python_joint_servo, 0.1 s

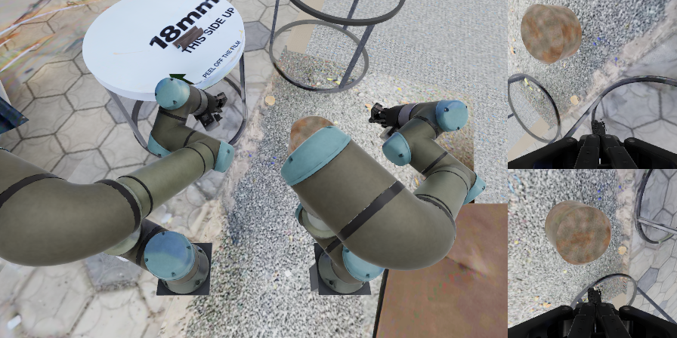R joints 38 -105 136 -137 -55 -13, 457 -371 459, 59 19 -79, 40 78 49, 0. L joints 64 -98 136 -165 -91 -53, 493 155 459, 52 -27 -81, -32 82 -47, 0. Camera -151 47 1236, 47 -1 -88, 0 -100 2
right.servo_j([0.658, -1.829, 2.382, -2.390, -0.963, -0.221])
right.gripper.move(0.000)
left.servo_j([1.119, -1.713, 2.379, -2.875, -1.595, -0.920])
left.gripper.move(0.000)

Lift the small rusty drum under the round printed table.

right.servo_j([0.642, -1.621, 2.428, -2.631, -0.897, -0.089])
left.servo_j([1.091, -1.474, 2.399, -3.183, -1.623, -1.066])
